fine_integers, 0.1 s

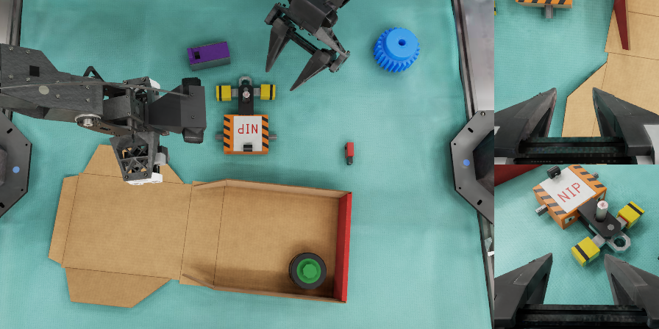R 165 -70 53, -63 52 -58, 64 76 -2, 51. L 27 129 96, 1 -28 -96, -100 -6 1, 36. Camera -160 13 786, 22 -2 -98, -1 -100 2
16514,-7017,5322,-7699,-20705,-3720,5092,2668,12852,9585,21301,-20073,2955,3559

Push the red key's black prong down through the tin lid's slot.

15747,-9003,5703,-6790,-20999,-3338,5230,-158,13110,10199,20835,-20320,3112,3586
